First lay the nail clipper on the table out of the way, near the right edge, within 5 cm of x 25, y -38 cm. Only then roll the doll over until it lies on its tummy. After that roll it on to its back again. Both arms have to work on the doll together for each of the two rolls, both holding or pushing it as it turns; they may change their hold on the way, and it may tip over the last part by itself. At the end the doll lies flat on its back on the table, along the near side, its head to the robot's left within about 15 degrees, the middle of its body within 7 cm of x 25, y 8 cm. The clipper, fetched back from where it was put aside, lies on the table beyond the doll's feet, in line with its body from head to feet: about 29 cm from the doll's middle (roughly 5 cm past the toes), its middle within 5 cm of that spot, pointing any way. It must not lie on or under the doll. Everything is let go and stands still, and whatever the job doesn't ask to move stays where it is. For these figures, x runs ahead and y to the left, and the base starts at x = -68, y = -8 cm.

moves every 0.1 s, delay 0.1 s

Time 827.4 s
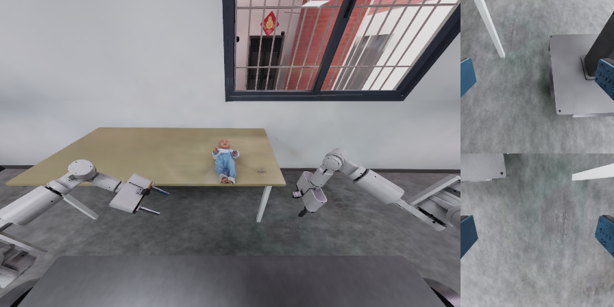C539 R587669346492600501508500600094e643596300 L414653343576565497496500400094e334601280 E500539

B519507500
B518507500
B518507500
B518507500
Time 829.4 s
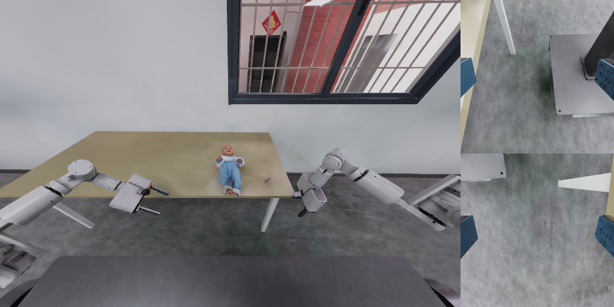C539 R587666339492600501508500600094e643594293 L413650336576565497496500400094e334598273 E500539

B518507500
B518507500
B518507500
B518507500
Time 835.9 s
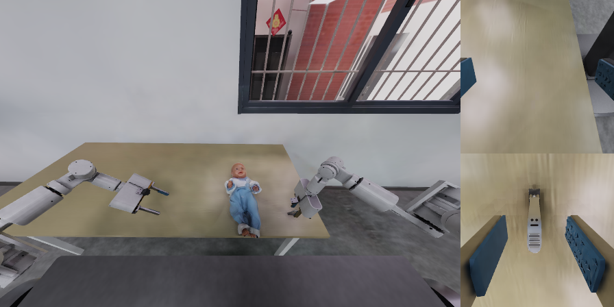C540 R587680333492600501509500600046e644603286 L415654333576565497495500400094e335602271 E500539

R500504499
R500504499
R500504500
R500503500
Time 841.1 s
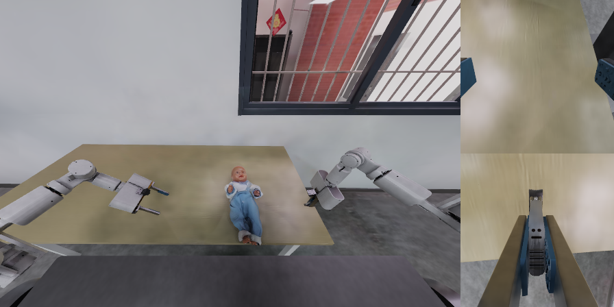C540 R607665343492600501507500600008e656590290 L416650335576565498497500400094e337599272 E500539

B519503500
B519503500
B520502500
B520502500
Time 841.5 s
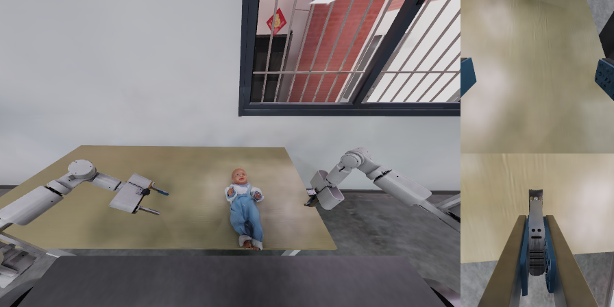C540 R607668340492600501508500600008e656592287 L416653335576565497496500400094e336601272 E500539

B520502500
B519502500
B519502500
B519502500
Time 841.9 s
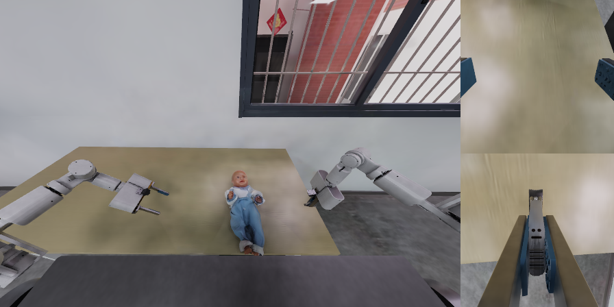C539 R603665343492600501509500600008e652590290 L412651338576565497496500400094e333599275 E500539

B519502500
B519502500
B514502500
B509502500
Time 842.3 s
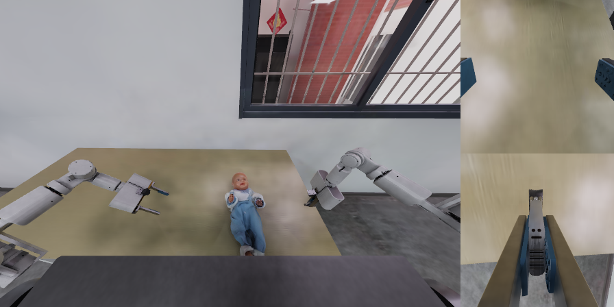C540 R605665343492600501508500600008e654589289 L414650336576565498497500400094e335598273 E500539

hold
hold
hold
hold
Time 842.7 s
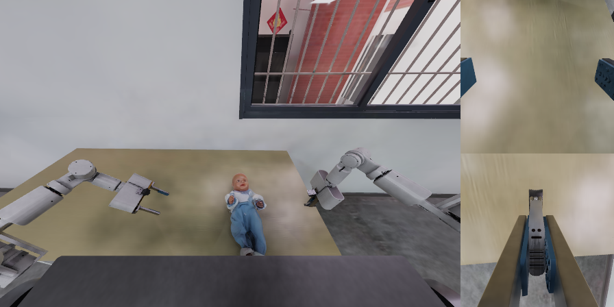C540 R606665342492600501508500600008e654590289 L414650336576565498497500400094e335598273 E500539

R500506500
R500512500
R500514500
R499512500
R500511500
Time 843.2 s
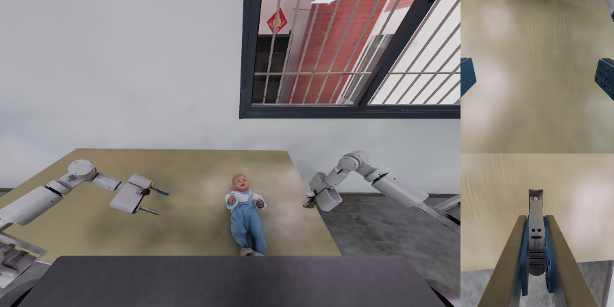C540 R605669342491600501508500600008e654591288 L414650336576565498497500400094e335598273 E500539

R500510500
R500508499
R500508499
R500508500
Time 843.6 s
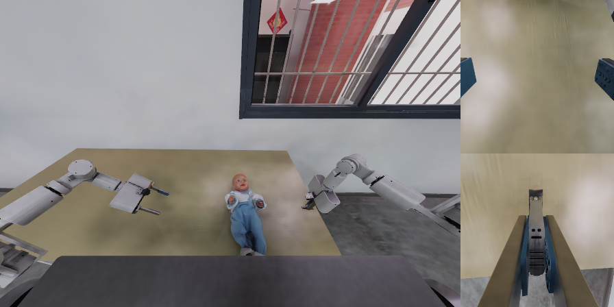C540 R605673342491600501508500600008e653593288 L414650336576565498497500400094e335598273 E500539

R500507500
R500506500
R500505500
R499505500
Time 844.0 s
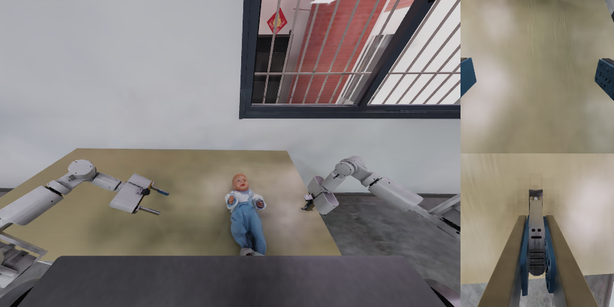C540 R605676342491600501508500600008e653594287 L414650336576565498497500400094e335598273 E500539

R500505500
R500504500
R500504500
R500503500
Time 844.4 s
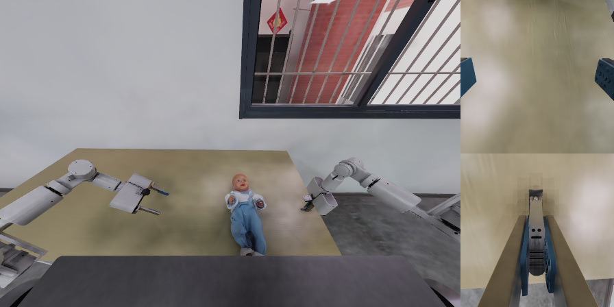C540 R605678342491600501508500600008e653595287 L414650336576565498497500400094e335598273 E500539

R500503500
R500503500
R500503500
R500502500
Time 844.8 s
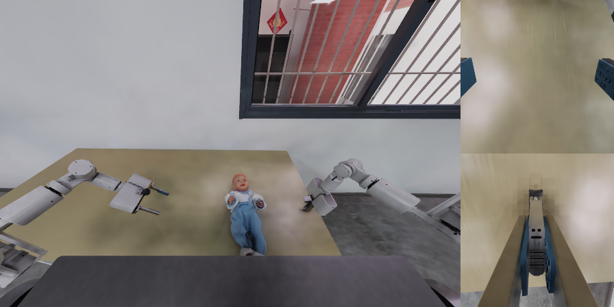C540 R605679342491600501508500600008e652595287 L414650336576565498497500400094e335598273 E500539

R500502500
R500503500
R500503500
R500503500
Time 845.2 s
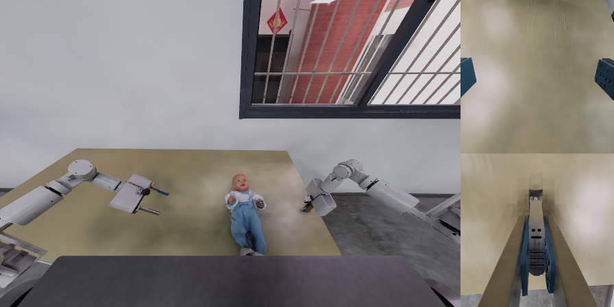C540 R605680342491600501508500600008e652596287 L414650336576565498497500400094e335598273 E500539

R500502499
R500502500
R500502500
hold
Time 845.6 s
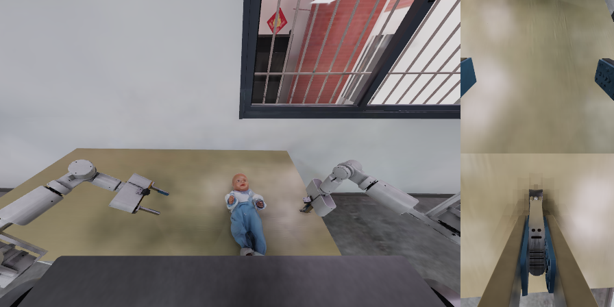C540 R605681342491600501508500600008e652596287 L414650336576565498497500400094e335598273 E500539

hold
hold
hold
R500500500500500500540
R500500500500500500540
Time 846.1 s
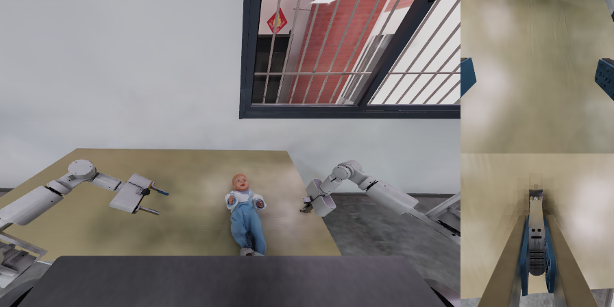C540 R605681342491600501508500600011e652596287 L414650336576565498497500400094e335598273 E500539

R500487500500500500540
R500474500500500500540
R497463501501502501528
R493457500501504501515
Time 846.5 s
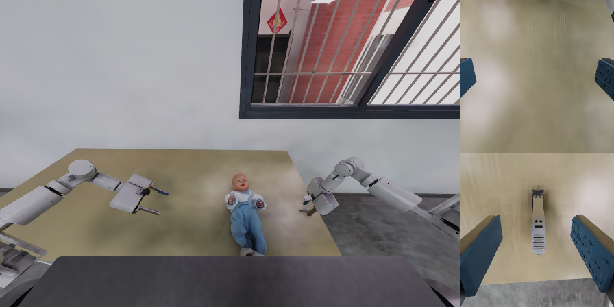C540 R605674341491600501508500600061e653594287 L414650336576565498497500400094e335598273 E500539

R485461499502509502500
R478468498503513503500
R476472497503514503500
R476473498503514503500
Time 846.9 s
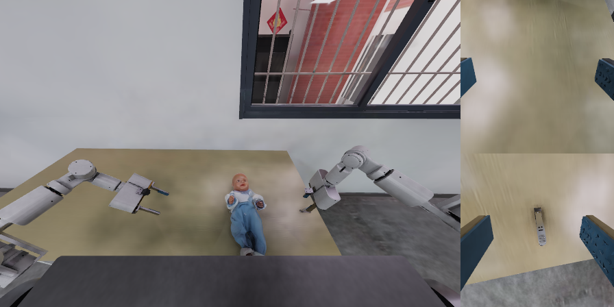C540 R598659341488599506524497597069e654589289 L414650336576565498497500400094e335598273 E500539

R476474498503514504500
R476474498503514504500
R486485498502508502500
R496496500
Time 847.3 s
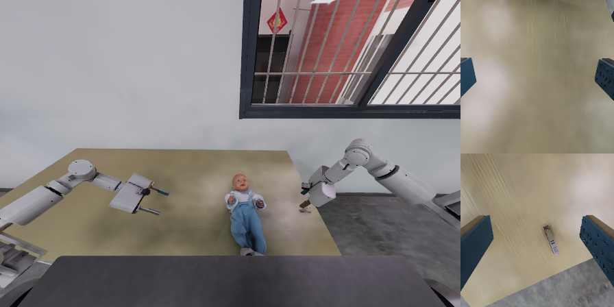C540 R588648340485598513543495590069e653588292 L414650336576565498497500400094e335598273 E500539

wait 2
R499500500e499500501
R495500500500501500500e497499503
R490500500500503501500e495499505
R485499501500504501500e493498507
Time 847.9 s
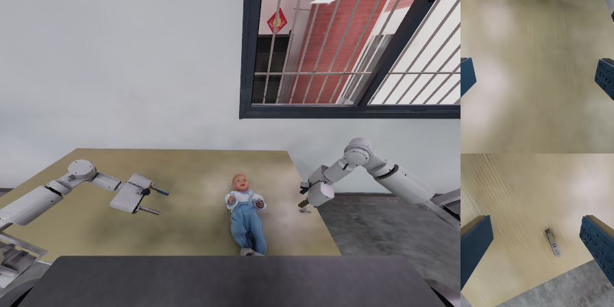C540 R586648340485598513546495589069e651587293 L414650336576565498497500400094e335598273 E500539

R481499501500505501500e491497510
R476499500500506502500e489497511
R473499500500508502500e488496512
R471498499500508502500e486494514
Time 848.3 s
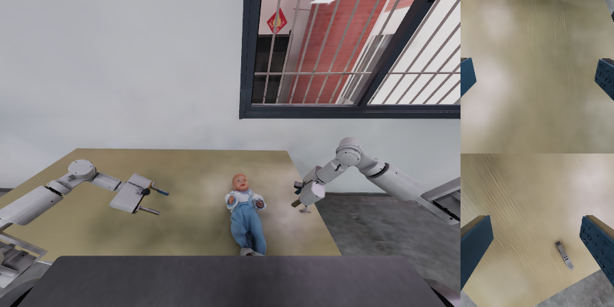C540 R578648340484598514554496584069e647586297 L414650336576565498497500400094e335598273 E500539

R469497499501508503500e485493515
R468498498501509503500e483491515
R467498497500510502500e480489517
R467497496501510502500e478488518
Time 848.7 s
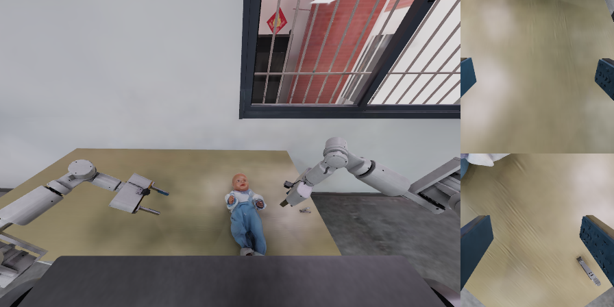C540 R565647339483597517566499575069e641583303 L414650336576565498497500400094e335598273 E500539

R468497495501510502500e479486517
R470498494501510502500e478484516
R472499495502511501500e477483516
R474499494502511501500e476482515
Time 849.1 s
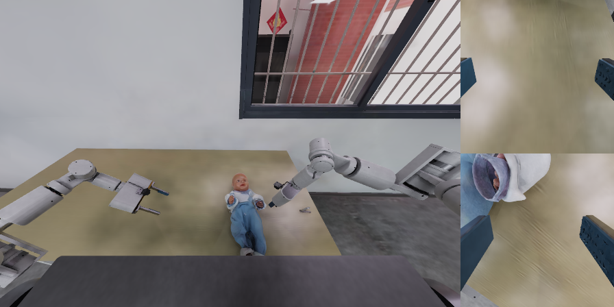C540 R552647337483596521578500563069e632577310 L414650336576565498497500400094e335598273 E500539

R476499494503510502500e477481513
R479500495503510501500e478480512
R482500495503510501500e477479511
R485501496503510501500e478479509
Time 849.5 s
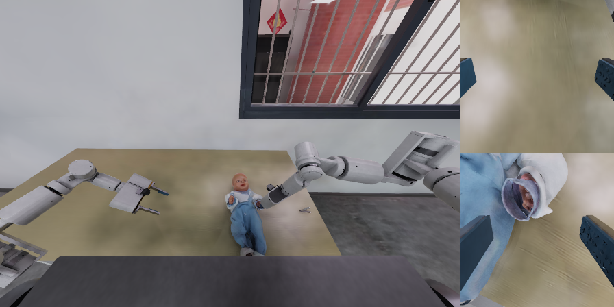C540 R543647335485595528588500548069e622569315 L414650336576565498497500400094e335598273 E500539

R488501497503509501500e479479507
R491501498504508501500e480480506
R493501499504508501500e481481505
R495501500504508501500e482482504
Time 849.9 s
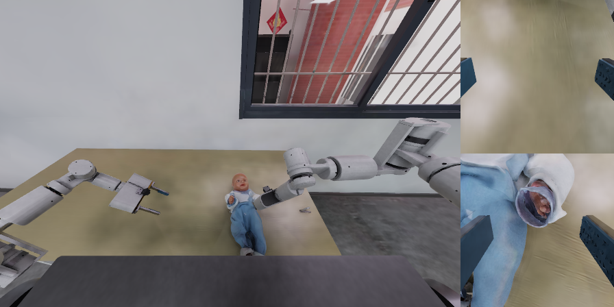C540 R538647333488593534594500535069e614561318 L414650336576565498497500400094e335598273 E500539

R496501500503507501500e484483503
R497500501503505501500e486485502
R499500502503505501500e488487501
R500500501502504500500e490490501
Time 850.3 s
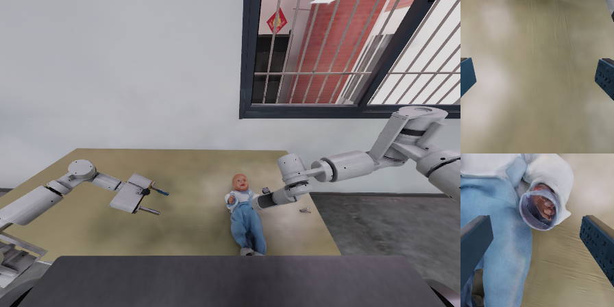C540 R537648334490591540597500525069e607554319 L414650336576565498497500400094e335598273 E500539

R500500501502502500500e492493500
Re496496500
Re498499500
hold
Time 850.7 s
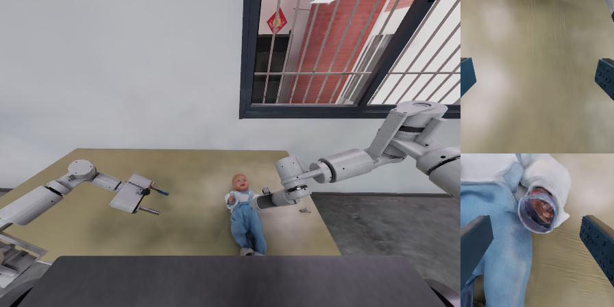C540 R537647334491590542598500522069e605551319 L414650336576565498497500400094e335598273 E500539

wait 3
R500506503
R500510505
R501511505
R501509505
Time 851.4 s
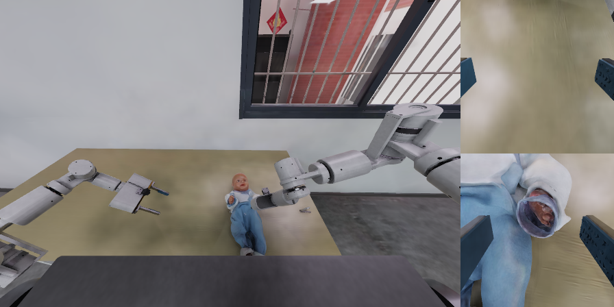C540 R537650335491590542598500521069e605553319 L414650336576565498497500400094e335598273 E500539

R500508505
R500508504
R501507503e497497500
R500506503e497496500
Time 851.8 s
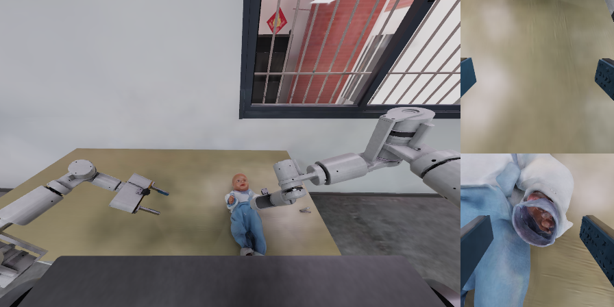C540 R537653337491590542598500522069e605555320 L414650336576565498497500400094e335598273 E500539

R499505503
R500505502
R500505502
R500505502
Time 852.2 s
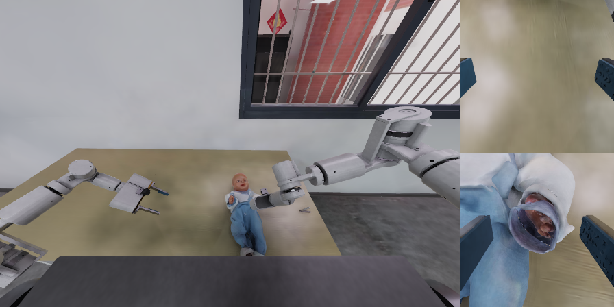C540 R537656338491590542598500521069e604555320 L414650336576565498497500400094e335598273 E500539

R500504502
R500503502
R499503502
R499503501
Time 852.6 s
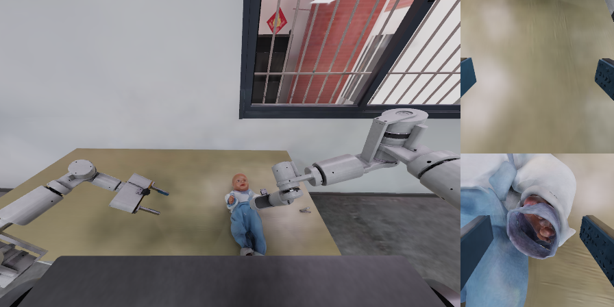C540 R537657339491590542598500521069e604556320 L414650336576565498497500400094e335598273 E500539

R500503501
R500503501e497496500
R500503501e496496500
R500502501
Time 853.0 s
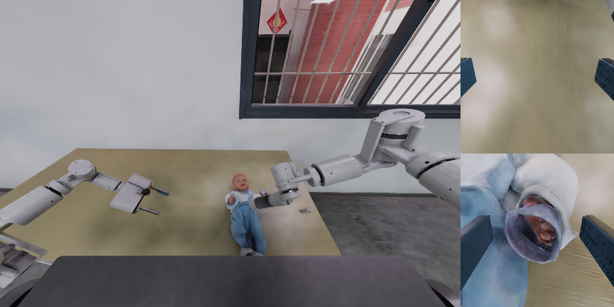C540 R537658340491590542598500522069e604556320 L414650336576565498497500400094e335598273 E500539

R500502501
R499502501
R499503501
R500503501
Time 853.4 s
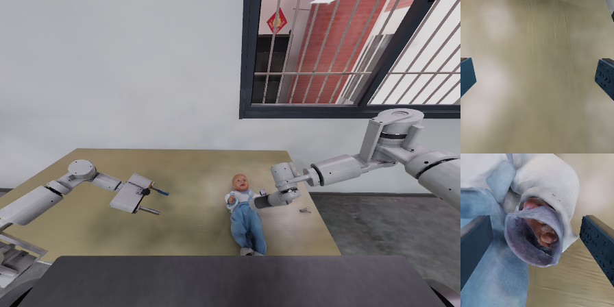C540 R536659340491590542598500522069e603556320 L414650336576565498497500400094e335598273 E500539

R500503501
R500502501
R500502501
hold
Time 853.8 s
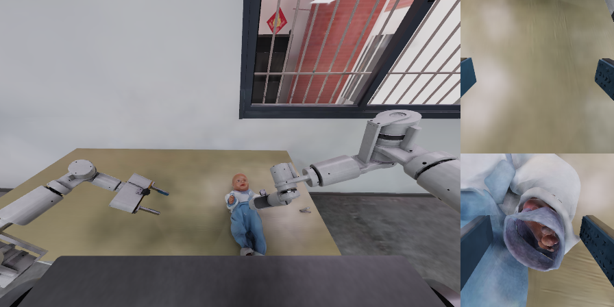C540 R536660341491590542598500521069e603556320 L414650336576565498497500400094e335598273 E500539

hold
hold
hold
R500500500500500500460
R500500500500500500460
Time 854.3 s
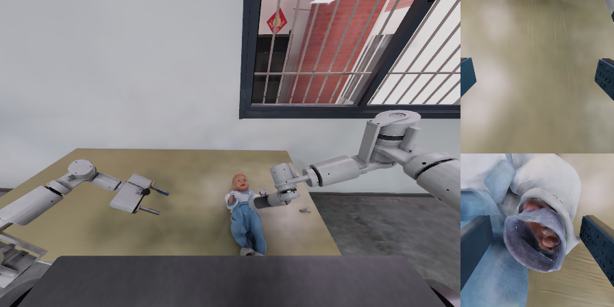C540 R537661341491590542598500521064e603557320 L414650336576565498497500400094e335598273 E500539

R500500499500500500460
R500500500500500500460
R499500500500500500460
R499500500500500500460
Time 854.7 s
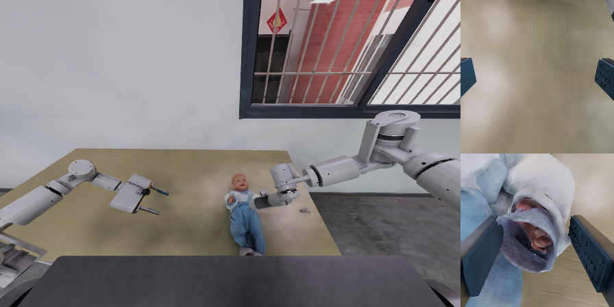C540 R537661341492590542598499522051e603557320 L414650336576565498497500400094e335598273 E500539

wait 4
R494498501500495500490 L501502500499500498500
R489497503500490500490 L502505500499500496500
R490498502500492501490 L502504500499500497500
R491499503500492501490 L502504500499500496500
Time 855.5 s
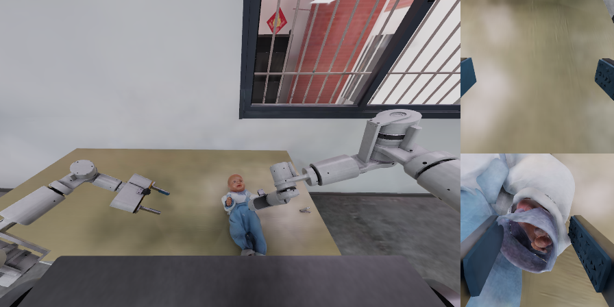C540 R534660341488590541595499531050e603556320 L415651337578562497497500400094e336600273 E500539

R488499504500488500490 L502505500499500495500
R491499503500492500490 L502504500499500496500
R491499503500492500490 L502504500499500496500
R488500503500489500490 L502505500499500496500
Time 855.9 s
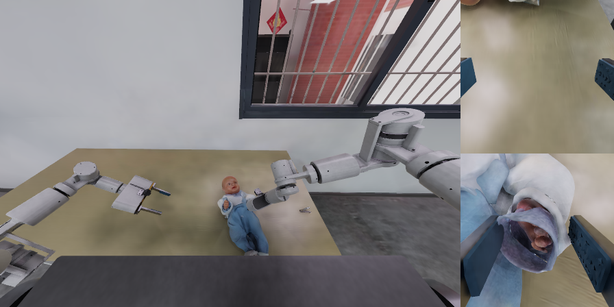C540 R530660342482591539590499544050e604555320 L416652337582558497497499400094e338602273 E500539

R490500502500492501490 L502504500499500497500
R490500503500492501490 L502504500499500496500
R488500503499489500490 L502506500499500495500
R491500502499493500490 L502504500499500497500
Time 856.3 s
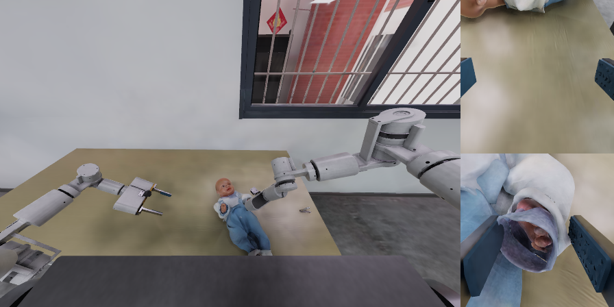C540 R525660344476590536582499558050e604555320 L416654337585553496496498400094e340604274 E500539

R490500502500493500490 L503504500499500496500
R487500503500489500490 L503505500499500495500
R490500502500492501490 L502504500499500497500
R491500502500492501490 L502504501499500497500
